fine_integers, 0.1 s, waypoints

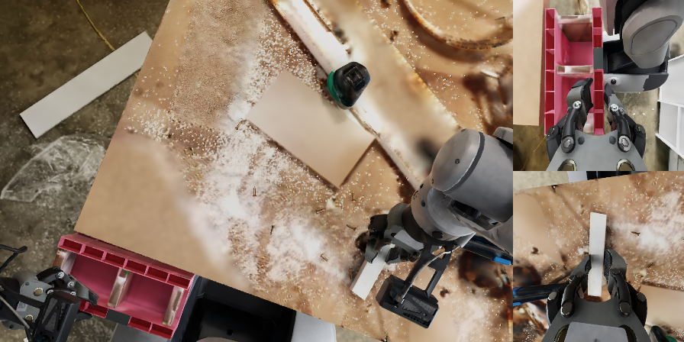R 271 -127 23, -49 6 -87, 12 99 0, 23. L 48 272 -2, 1 -71 -70, -100 -1 0, 18. Camera 288 98 713, 5 -1 -100, 32 -95 3
27066,-12669,2315,-1605,-26173,-447,2323,4788,27198,-182,17660,-17518,7349,1846

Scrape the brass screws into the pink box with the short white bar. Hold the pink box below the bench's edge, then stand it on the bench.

27157,-11443,2324,-1496,-26151,-460,0,4761,27204,-3120,17660,-17488,7243,0
